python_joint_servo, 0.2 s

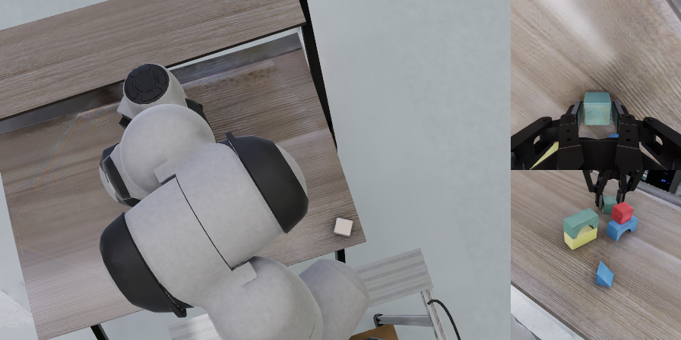R joints 31 15 -18 -151 5 161 -81, 390 72 28, -7 -7 -99, 71 -71 0, 36. Camera 46 40 1364, 19 -6 -98, -29 -96 0
arm.servo_j([0.547, 0.270, -0.310, -2.644, 0.083, 2.811, -1.408])
arm.gripper.move(0.036)

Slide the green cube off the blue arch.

arm.servo_j([0.568, 0.216, -0.341, -2.659, 0.038, 2.771, -1.387])
arm.gripper.move(0.057)
